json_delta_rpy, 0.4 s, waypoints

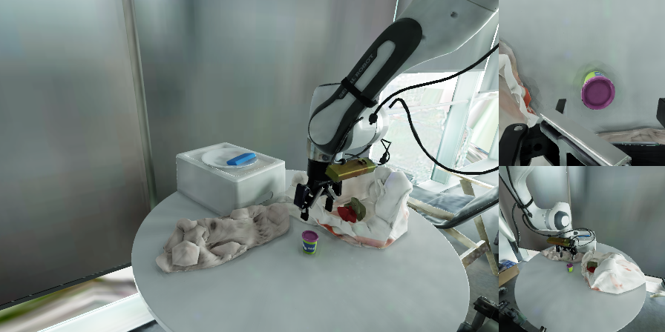R 571 38 132, -1 0 -100, -9 100 0, 84. Camera 69 507 529, 83 -43 -36, -45 -89 2

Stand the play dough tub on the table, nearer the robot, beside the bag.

{"arm": {"position": {"x": 10.4, "y": -3.2, "z": -1.3}, "rotation": {"roll": -0.1, "pitch": -0.7, "yaw": 0.7}}}
